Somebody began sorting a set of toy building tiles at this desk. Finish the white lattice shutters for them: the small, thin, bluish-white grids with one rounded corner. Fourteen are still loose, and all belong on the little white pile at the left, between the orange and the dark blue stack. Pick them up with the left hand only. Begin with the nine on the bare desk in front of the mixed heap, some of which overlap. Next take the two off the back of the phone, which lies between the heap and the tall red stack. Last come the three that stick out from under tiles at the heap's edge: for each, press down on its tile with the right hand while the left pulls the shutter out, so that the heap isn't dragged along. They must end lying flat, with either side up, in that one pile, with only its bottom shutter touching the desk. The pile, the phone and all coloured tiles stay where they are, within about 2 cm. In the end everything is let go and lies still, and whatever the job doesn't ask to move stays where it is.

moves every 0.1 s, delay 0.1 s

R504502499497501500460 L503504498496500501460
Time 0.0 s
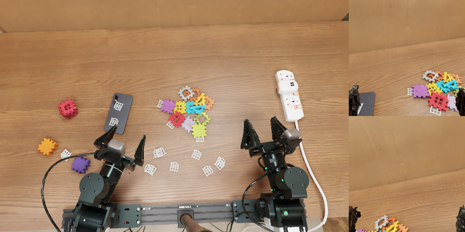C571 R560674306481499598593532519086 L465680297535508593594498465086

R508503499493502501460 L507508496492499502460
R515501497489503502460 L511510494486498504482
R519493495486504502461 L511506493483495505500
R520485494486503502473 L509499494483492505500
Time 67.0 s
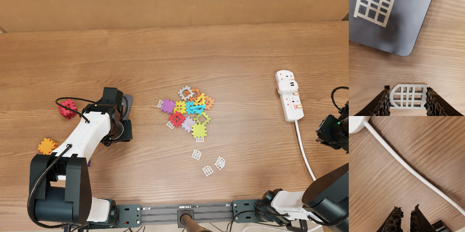C571 R612696295499600499578500437006 L449719302501600501599499512031

L464492513504527498500
L464492511504528498500
L463492509504527498500
L463492508504527499500
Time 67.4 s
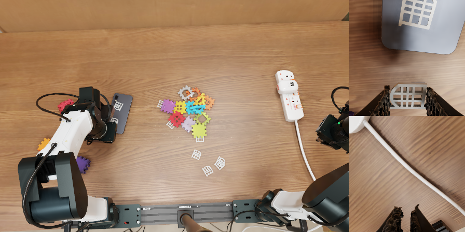C571 R612696295499600499578500437006 L436718302501600500600499490031

L463492506504527499500
L462491504504526499500
L461491502504525500500
L461492500505524500500
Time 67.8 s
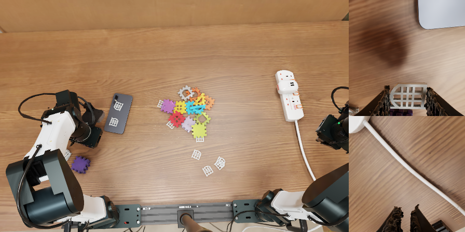C571 R612696295499600499578500437006 L424718299502600499595498470031

L461492498504523500500
L461492496504522500500
L461492495505521501500
L462493494505519501500
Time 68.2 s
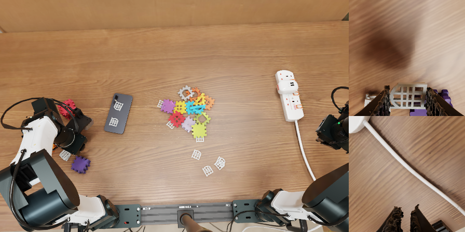C571 R612696295499600499578500437006 L412718293502600498589497454031

L466494495505517501500
L472494497504515501500
L476497501504512501500
L479499503505510501500
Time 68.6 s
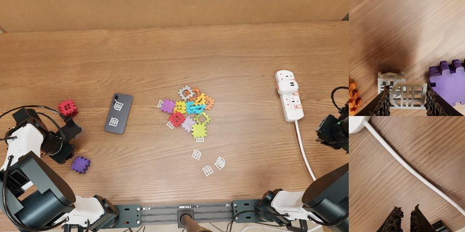C571 R612696295499600499578500437006 L404719288503600498582496444031

L480500504505508502500
L484498506505506502500
L489500506504504501500
L491502507504503501500
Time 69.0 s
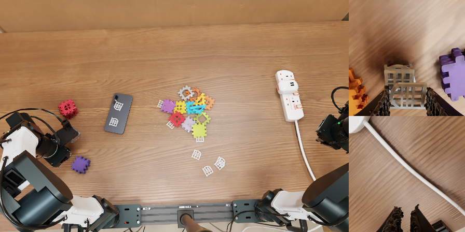C571 R612696295499600499578500437006 L400720286502600499579497438031

L492504506503502500500
L494504505503501500500
L495505504
L496505503503501500500
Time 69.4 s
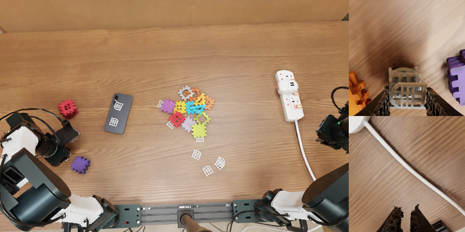C571 R612696295499600499578500437006 L399722288502600500578499437031

L498504501
L498503501
L497501502
L497501502
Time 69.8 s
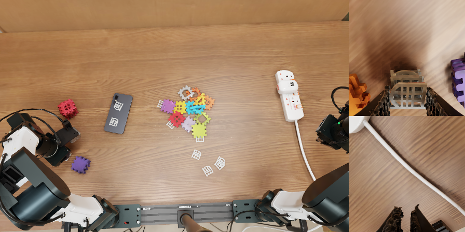C571 R612696295499600499578500437006 L399723288501600500578499437031

L497500502
L497500502
L498500502
L500500502
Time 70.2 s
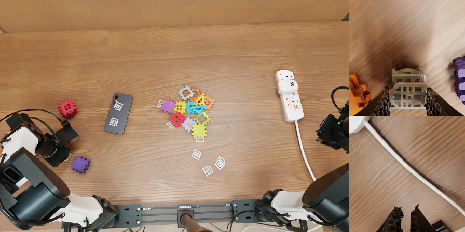C571 R612696295499600499578500437006 L398723287501600500578499437031

L500500502
L501499502
hold
hold
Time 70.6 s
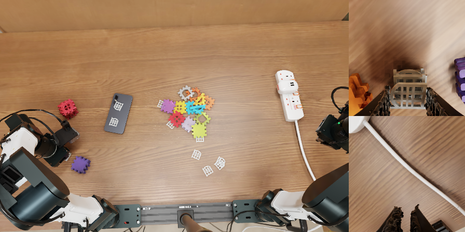C571 R612696295499600499578500437006 L398723288502600501577499437031

hold
hold
L500499500500499500516
L500499500500499500516
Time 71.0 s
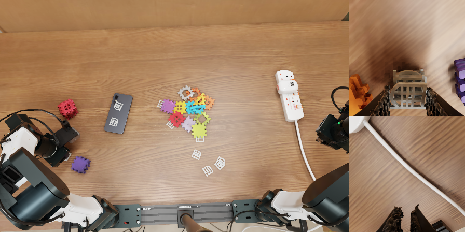C571 R612696295499600499578500437006 L398723288502600502577499437034

L500500500500499500510
L499500500
L500500500
L500500500
L498495502502500502500
L497490504503500503500
L495485505505500504500
L494480507506500506500
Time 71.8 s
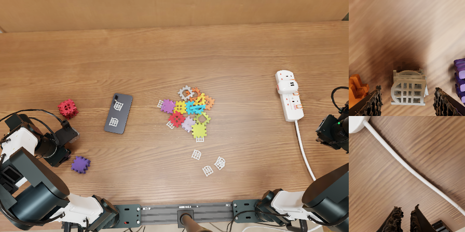C571 R612696295499600499578500437006 L398723288502600502577500437046

L503479506505499505500
L514481504504499503500
L528486501502498502500
L540492499500498500500
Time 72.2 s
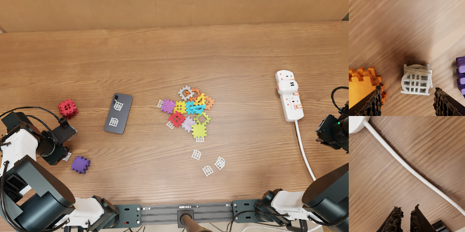C571 R612696295499600499578500437006 L399718290497600507578507437046

L544495498500496500500
L543496497500495500500
L543496497500494500500
L542497497499493500500
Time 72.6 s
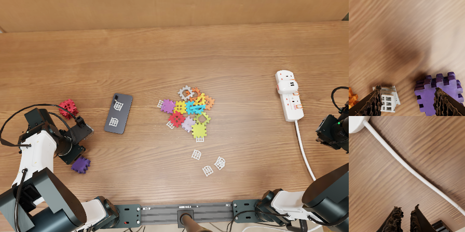C571 R612696295499600499578500437006 L413717290499600508578506437046

L542498496499492501500
L541498496499492501500
L540498495499491501500
L539498495499491501500
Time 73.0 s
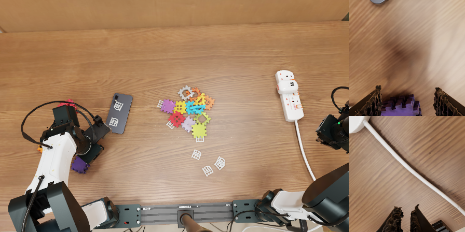C571 R612696295499600499578500437006 L428717291501600506579503439046

L539498495499491501500
L539498495500490501500
L539498495500490501500
L539498495500490501500
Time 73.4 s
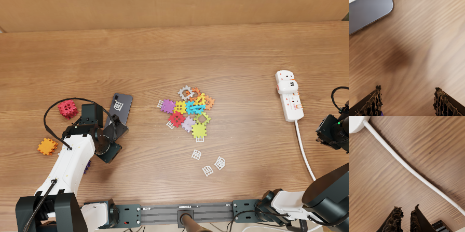C571 R612696295499600499578500437006 L443716291502600506581502442046

L538499495500490501500
L538499496500489501500
L538499498500489501500
L538499500500489501500
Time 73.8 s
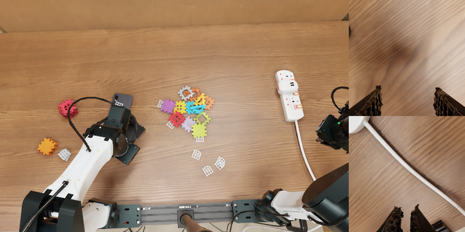C571 R612696295499600499578500437006 L458717289503600504584500445046

L540496504501490501500
L542493508503490500500
L543493509503490500500
L543494508503490500500
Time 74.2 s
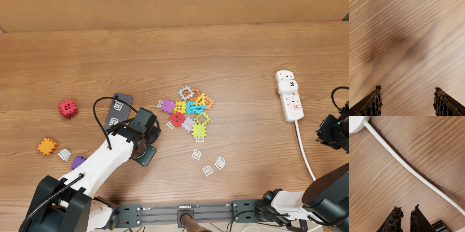C571 R612696295499600499578500437006 L471717287503600501586498450046

L544494509503491500500
L545494508504491499500
L545494508504492499500
L546494508504492499500
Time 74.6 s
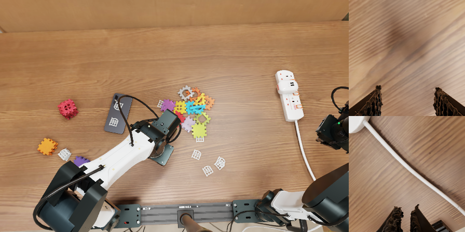C571 R612696295499600499578500437006 L485717287503600500589498454046

L547494508504493499500
L547495507504493499500
L546496506503493499500
L545498505503494499500
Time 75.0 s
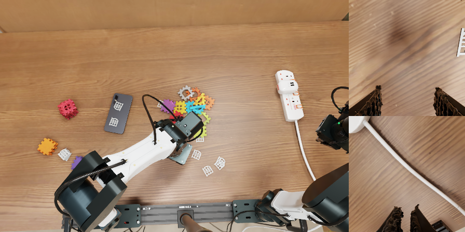C571 R612696295499600499578500437006 L499717288504600501591497458046

L531498505503495499500
L527500503503496500500
L527500504503496500500
L529501504503498499500
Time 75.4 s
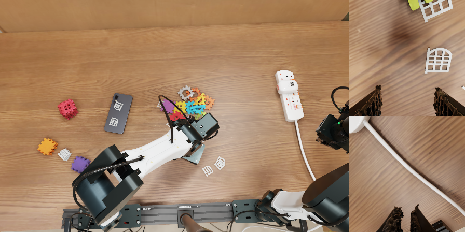C571 R612696295499600499578500437006 L509719289504600501593497462046

L523500504503498500500
L519501505503498499500
L518502505503499499500
L516503504503499499500
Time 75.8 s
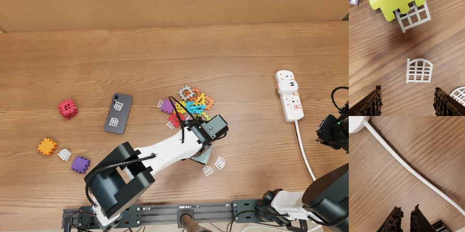C571 R612696295499600499578500437006 L514721289504600501593497464046

L516502504503500499500
L516501504504500499500
L515502505504500499500
L513503505504500499500
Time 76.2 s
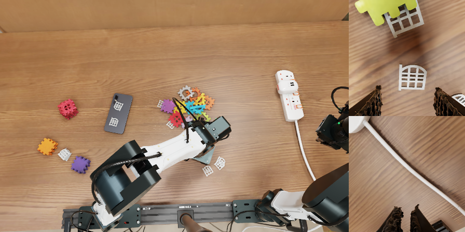C571 R612696295499600499578500437006 L517723289504600501594497465046

L510502505503500499500
L509500505503501500500
L508498504503501500500
L508498504503501499500
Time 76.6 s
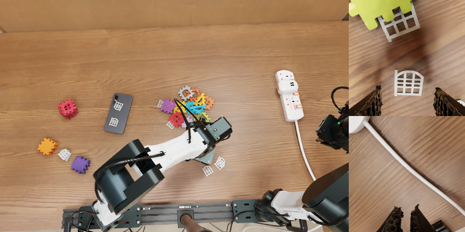C571 R612696295499600499578500437006 L517724289504600501594496465046

L508496504504501499500
L508496504503501499500
L507497504503501500500
L504498504
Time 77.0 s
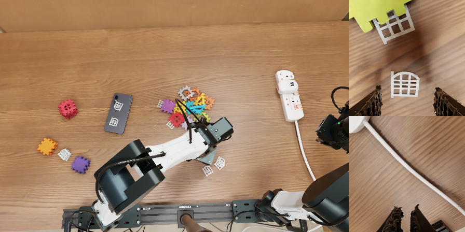C571 R612696295499600499578500437006 L519724289505600502593496465046

L500500502
hold
hold
hold
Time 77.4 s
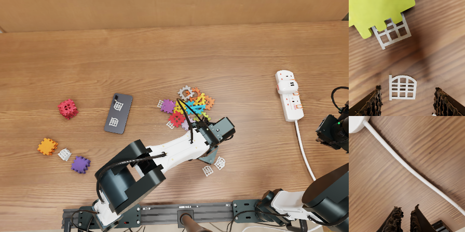C571 R612696295499600499578500437006 L520724290505600504593497464046

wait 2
L498504499499501501500
L497507498499502502500
L496509498498503502500
L496509498498504502500
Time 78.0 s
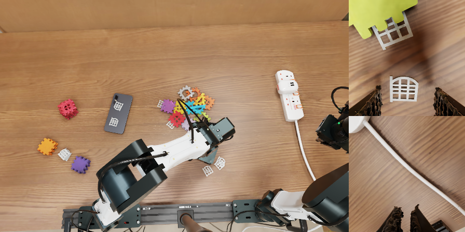C571 R612696295499600499578500437006 L519725290503600503593498464046

L496506498499504501500
L496507498499503502500
L496508498498503502500
L495508498498502502500
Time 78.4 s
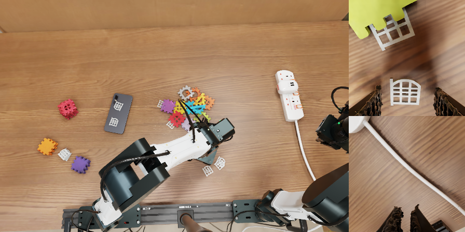C571 R612696295499600499578500437006 L519727289502600502593499463046

L496505498
L498502499
L498502499
L498502499
L498502499
L498502499
